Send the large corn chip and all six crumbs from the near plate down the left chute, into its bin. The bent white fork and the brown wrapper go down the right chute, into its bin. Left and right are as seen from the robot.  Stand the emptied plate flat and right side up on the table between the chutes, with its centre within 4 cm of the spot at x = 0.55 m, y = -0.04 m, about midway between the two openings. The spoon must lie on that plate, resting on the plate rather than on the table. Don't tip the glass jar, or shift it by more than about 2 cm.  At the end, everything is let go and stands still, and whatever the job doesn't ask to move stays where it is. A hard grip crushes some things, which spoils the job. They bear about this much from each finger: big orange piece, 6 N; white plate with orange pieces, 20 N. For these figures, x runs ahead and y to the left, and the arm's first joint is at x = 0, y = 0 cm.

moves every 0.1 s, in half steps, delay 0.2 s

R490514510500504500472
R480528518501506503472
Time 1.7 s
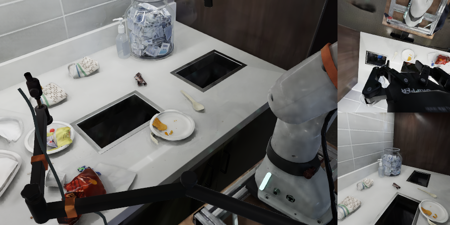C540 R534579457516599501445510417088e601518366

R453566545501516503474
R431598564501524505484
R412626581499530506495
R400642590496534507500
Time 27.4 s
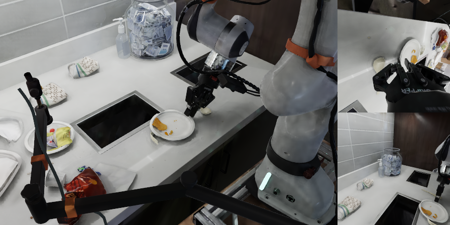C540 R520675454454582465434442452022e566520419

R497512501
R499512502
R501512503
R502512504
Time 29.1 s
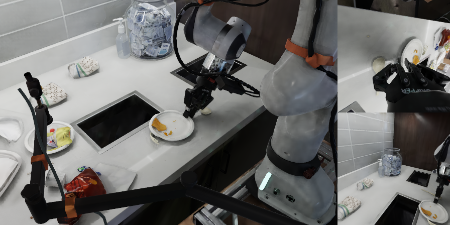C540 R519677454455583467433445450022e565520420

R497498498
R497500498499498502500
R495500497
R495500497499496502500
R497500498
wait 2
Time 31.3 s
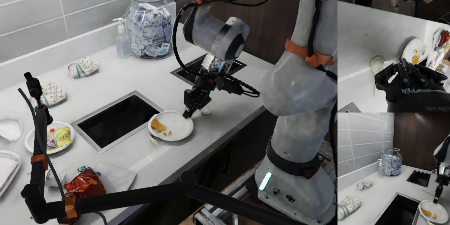C540 R518677454455583466435444449010e565521420

hold
hold
hold
hold
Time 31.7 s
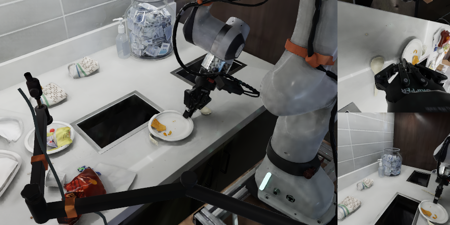C540 R518677454455583466435444449010e565521420

hold
R500494500
R500488500
R500482500
R500474500
R498476499
R499478497
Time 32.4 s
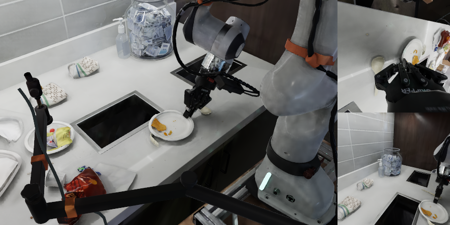C540 R518676454456583466435444449010e565520420

R500484493
R500486488
R501488487
R501490487
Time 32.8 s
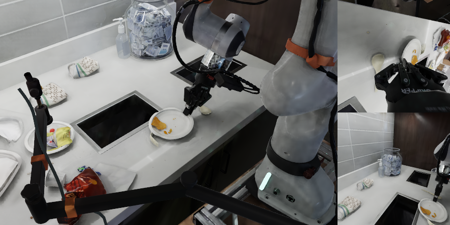C540 R518675455456584467434445448010e566520418

R500490488
R499490490
R500492493
R499496497
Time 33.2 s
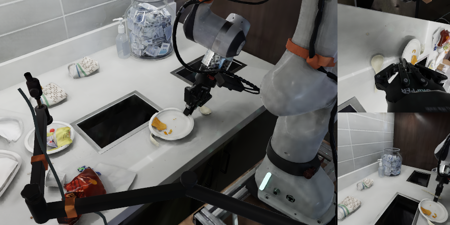C540 R518674454456583467434445449010e566519417

hold
hold
hold
hold
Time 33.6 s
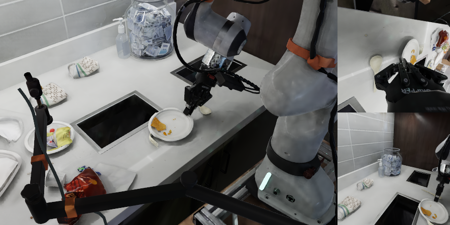C540 R518673453456583467434444449010e567519416

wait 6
R499504502500500500512
R499504502500500500512
R499504502500500500510
hold
hold
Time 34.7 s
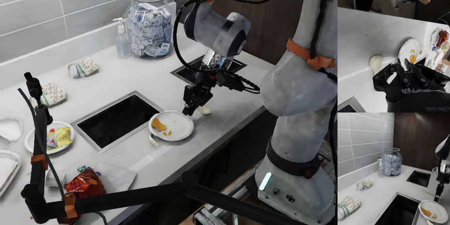C540 R518673453456583466434444449023e567519416

hold
hold
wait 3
R502502504
R506506506
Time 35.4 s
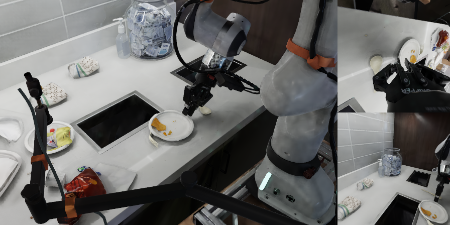C540 R518674454456583466434444449023e566519417

R507514504
R507520504
R505522503
R504520505
R503514506
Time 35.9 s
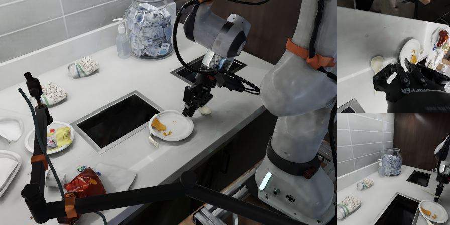C540 R519675453456583465434444450023e566520418

R502508508
R502506508
R502504508
R502502508
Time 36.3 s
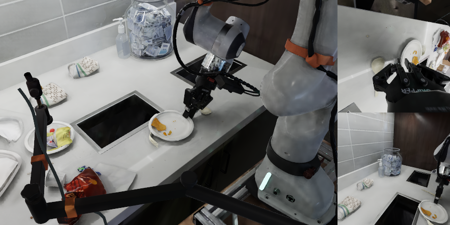C540 R519677453456583465434444450023e565521420

R501502505
hold
hold
hold
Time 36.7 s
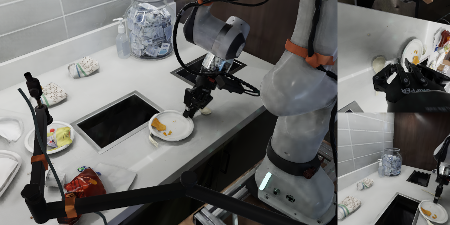C540 R519677454456583466434444449023e565521420

hold
hold
hold
hold
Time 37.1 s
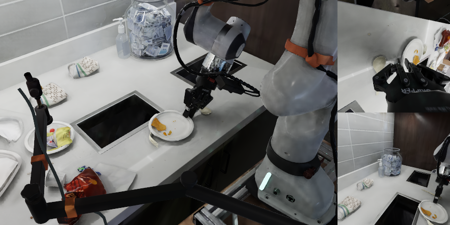C540 R519677454456583467434444449023e565521420

hold
R496500495
R494498494
R492498493
R490498494
R491498495
R495498497
R497498498
hold
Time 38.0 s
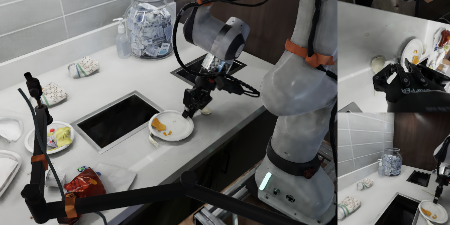C540 R518677454455583466435444449023e565521420

R497498498
R497498498
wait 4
R501498498498500499488
R501498498498500499488
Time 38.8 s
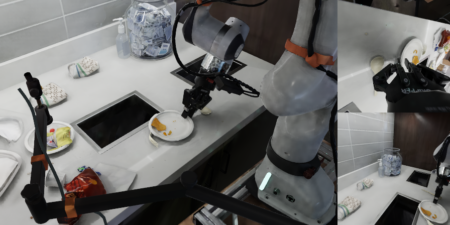C540 R518677454456583466435444449023e565521420

R501498498498500499490
hold
hold
hold
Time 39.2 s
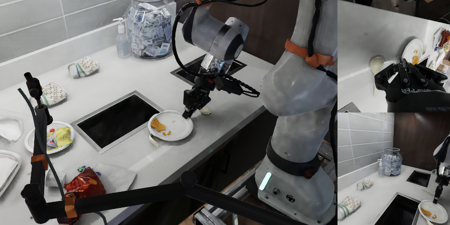C540 R518677454456583466435444449010e565521420

hold
hold
hold
hold
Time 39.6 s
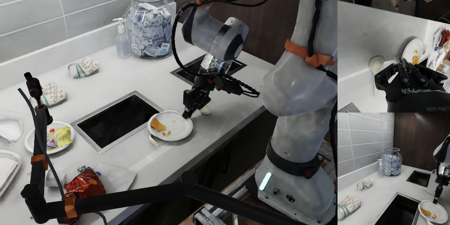C540 R517677453456583466434444449010e565521420

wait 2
R500492500
R500486500
R498480499
R498474496
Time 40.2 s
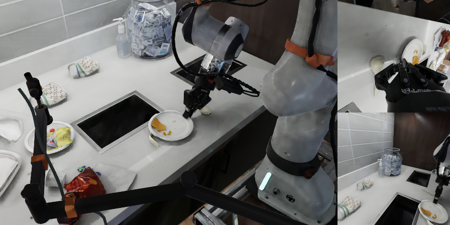C540 R518677454456583466434445449010e565520419

R498478496
R499484495
R500492493
R501496494
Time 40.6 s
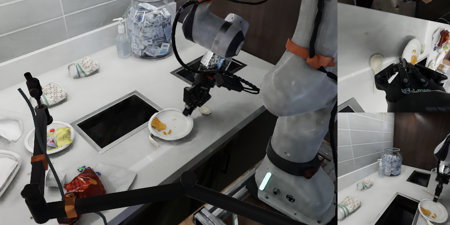C540 R518674454456583466434445449010e566520418

R501498494
R500498496
hold
hold
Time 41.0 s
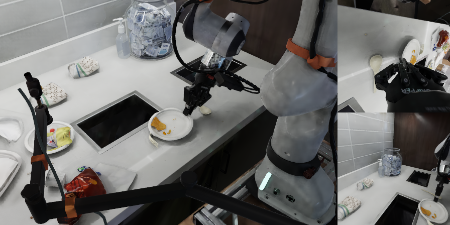C540 R518674454456583466434444449010e566519417

hold
hold
hold
R500500500500500500512
R500500500500500500512
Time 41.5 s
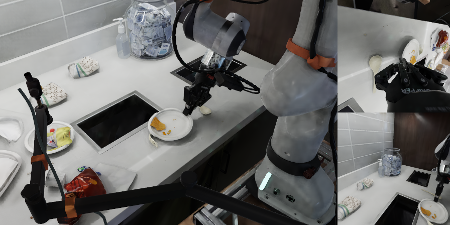C540 R518673453456583466434444449010e566519417

R500500500500500500510
hold
hold
hold
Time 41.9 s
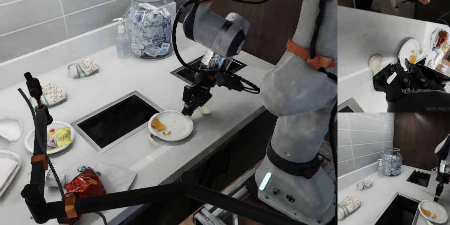C540 R518673453456583466434444449023e566519417

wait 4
R502504504
R508508507
R508514507
R506522506
R504524505
R502528504
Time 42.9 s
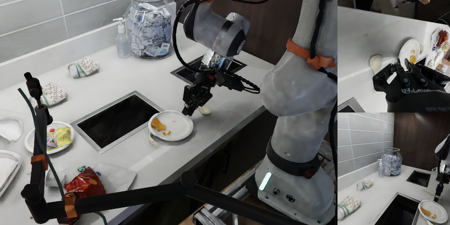C540 R518674454456583466434444449023e566519417

R501526505
R500524507
R499520509
R498518511
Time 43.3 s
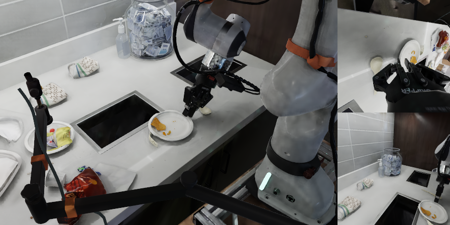C540 R519675453456583465434444450023e566519418

R500518512
R499518513
R497514512
R496510511
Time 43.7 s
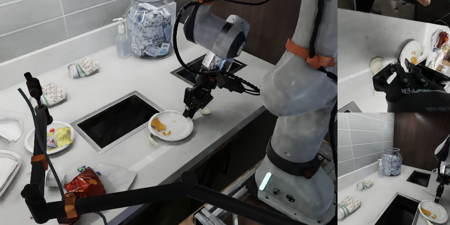C540 R519676453457583465435444449023e566520419

R496504507
R495500504
hold
hold
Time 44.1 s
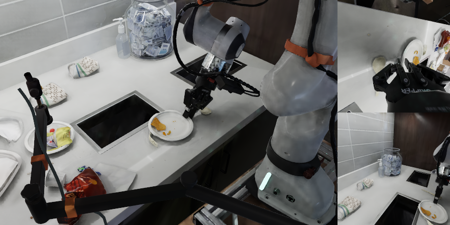C540 R519677454456583466434444449022e565521421

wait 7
R499498497
R498498496
R496498495
R494498494
R496498495
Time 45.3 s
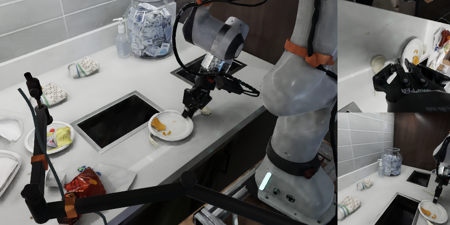C540 R518677454456583466435444449022e565521421

R499498495
R500498496
R502498497
R502498497
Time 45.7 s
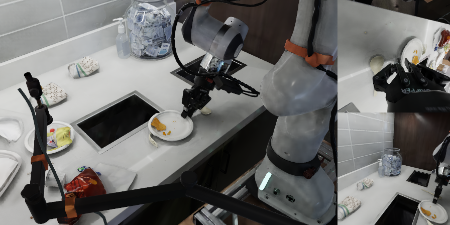C540 R517677454456583466435444449022e565521421

R502498497
R502498497
R502498497
hold
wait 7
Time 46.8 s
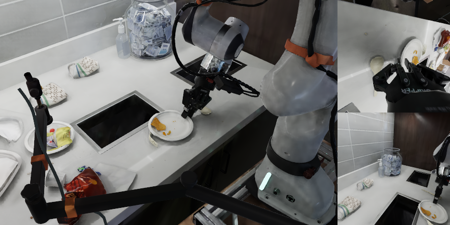C540 R518677454456583466435444449022e565521420

hold
hold
hold
hold
R499500502500500500488
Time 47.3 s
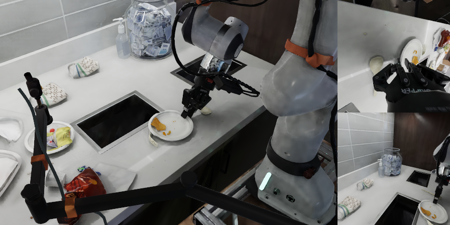C540 R517677453456583466434444449022e565521420

R500500500500500500488
R500500500500500500490
hold
hold
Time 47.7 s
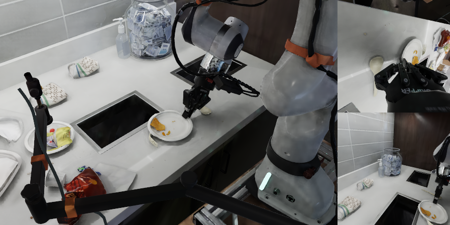C540 R517677453456583466434444449010e565521420

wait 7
R500494500
R500488500
R500482500
R500476500
R502480497
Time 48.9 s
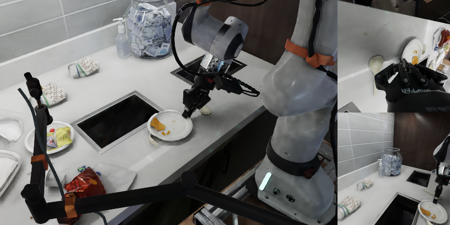C540 R517676454456583466434444449010e565520419

R503484495
R504490493
R505494491
R505496491
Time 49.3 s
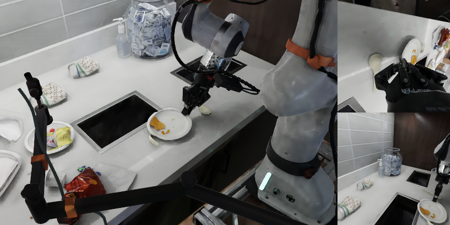C540 R517674455455583468434445450010e566520417

R505496491
R502496492
R501496494
R499496497
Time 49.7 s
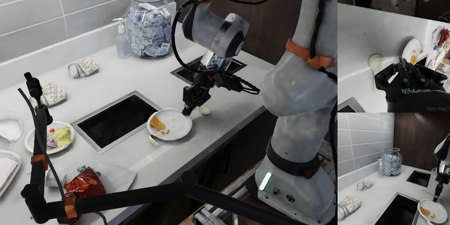C540 R517674454456583467434445449010e566519417

hold
hold
hold
hold
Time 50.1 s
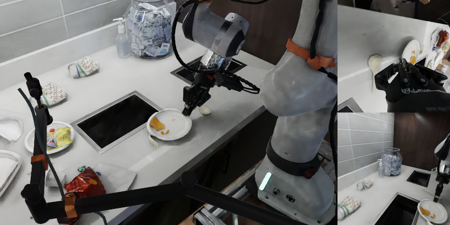C540 R517673453456583466434444449010e566519417

hold
R502500501500500500512
R502500501500500500512
R502500501500500500510
hold
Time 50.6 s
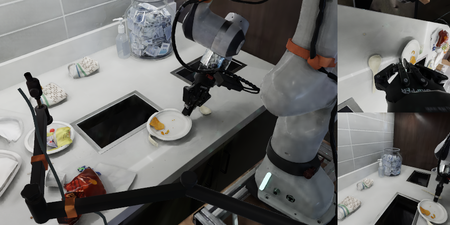C540 R517673453456583466434444449022e566519417

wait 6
R502504504
R506508506
R506514506
R504522505
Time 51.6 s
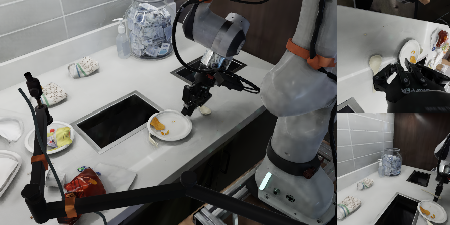C540 R518673454456583466434444449023e566519417

R501524503
R500528500
R499526502
R498522503
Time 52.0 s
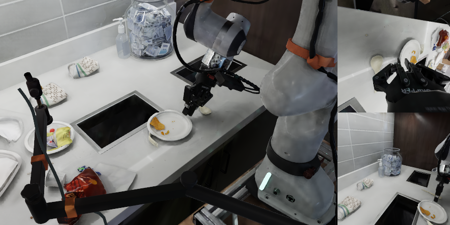C540 R518674454456583466434444450023e566519417

R496520507
R495518509
R495516509
R496514511
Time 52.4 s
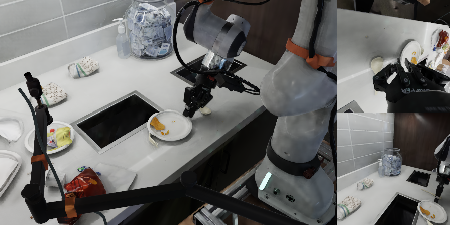C540 R519675453456583465434444450023e566520419

R495510509
R496506507
R498502503
hold
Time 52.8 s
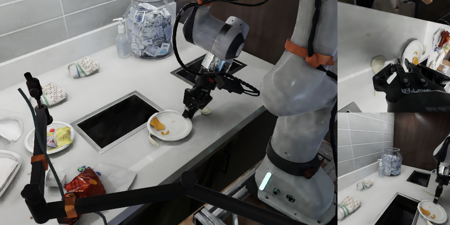C540 R518677454456583465435444449023e565521420

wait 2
R499498497
R499498497
R499498497
R499498497
R499498497
R499498497
R499498495500506500500
R499498490500510500500
R500498484500518500500
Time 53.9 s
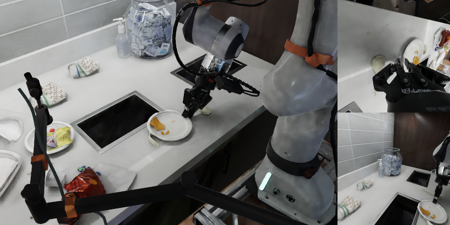C540 R518677455456583466434444450022e565521421

R503496479500522500500
R506496478501522498500
R507496476501518498500
R508496479501510498500
